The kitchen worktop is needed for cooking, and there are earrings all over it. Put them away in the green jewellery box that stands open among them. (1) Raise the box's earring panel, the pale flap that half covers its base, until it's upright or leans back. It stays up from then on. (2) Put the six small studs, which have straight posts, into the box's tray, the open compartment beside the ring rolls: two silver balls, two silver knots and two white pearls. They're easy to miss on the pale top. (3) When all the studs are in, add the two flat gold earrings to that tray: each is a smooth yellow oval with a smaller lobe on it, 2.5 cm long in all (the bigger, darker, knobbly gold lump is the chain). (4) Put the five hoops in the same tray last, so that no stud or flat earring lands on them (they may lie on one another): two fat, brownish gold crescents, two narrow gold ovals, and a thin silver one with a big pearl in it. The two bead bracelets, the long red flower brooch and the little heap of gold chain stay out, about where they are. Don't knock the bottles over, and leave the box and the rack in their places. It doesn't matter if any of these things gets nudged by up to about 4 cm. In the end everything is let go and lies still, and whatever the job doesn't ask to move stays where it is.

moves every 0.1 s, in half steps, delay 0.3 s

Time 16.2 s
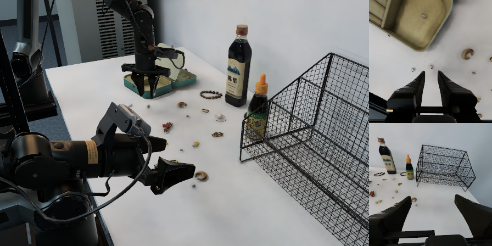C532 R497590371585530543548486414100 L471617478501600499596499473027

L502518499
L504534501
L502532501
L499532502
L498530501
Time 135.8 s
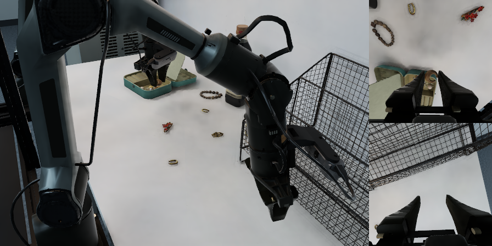C532 R537607359519598503514500401059 L478611491506600502432505427029

L474512575497500505500
L477532557497500505500
L481550541495498506500
L490554522
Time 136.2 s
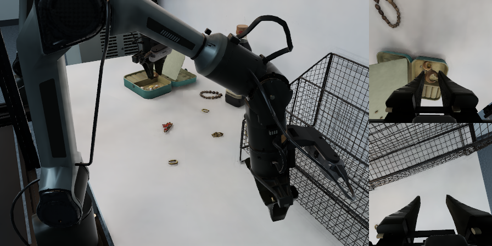C532 R537607359519598503514500401059 L474611505504600502432504426029

L499546511
L505526503499500496514
L506512500499500496510
L506504500
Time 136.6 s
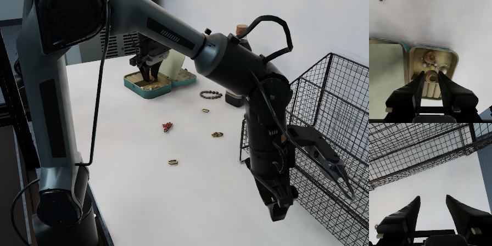C532 R537607359519598503514500401059 L471619510500600500433500426029

L504502501
L504502499
L504502499
L506476498497496497500
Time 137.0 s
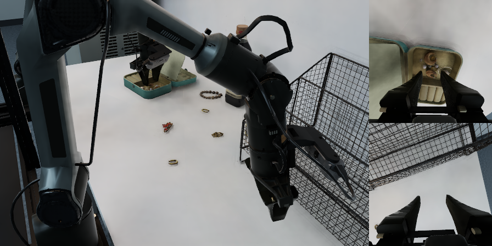C532 R537607359519598503514500401059 L471620510500600501433501426039

L508450498496490495500
L526438484498486492500
L543432470498482492500
L559450453495482491500
L566468441496486493500
L564482441496488493500
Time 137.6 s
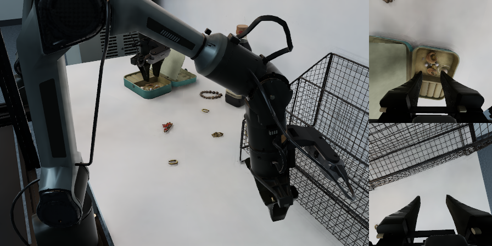C532 R537607359519598503514500401059 L474614509502600501437502422039

L565494439494486495500
L568498440494486495500
L566498441493486496500
L566502441493484496500
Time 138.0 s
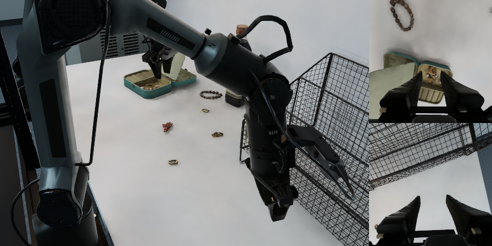C532 R537607359519598503514500401059 L484610500506600500443504418039

L567504438493482496500
L565504439493482496500
L565506439493482496495
L561508440493482496495
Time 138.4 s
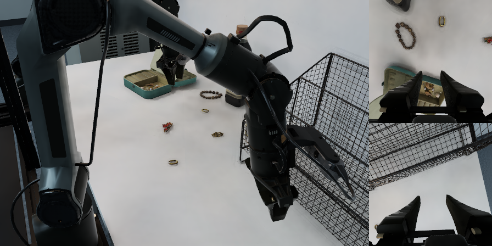C532 R537607359519598503514500401059 L495612491508600499450503414039

L557508445493482496500
L542504458493486496500
L535502464493488498500
L533500469495490497500
